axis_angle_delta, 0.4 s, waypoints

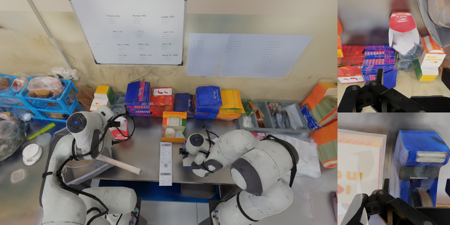R 343 -88 61, 19 1 -98, -5 100 0, 84. L 352 364 398, 51 3 -86, -1 100 3, 88. Camera -141 23 1230, 57 3 -82, 4 -100 -1

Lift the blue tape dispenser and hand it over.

right position: 0.7 0.0 -0.8; rotation: 0.45 0.82 -0.35 0.4; gripper: 8.4
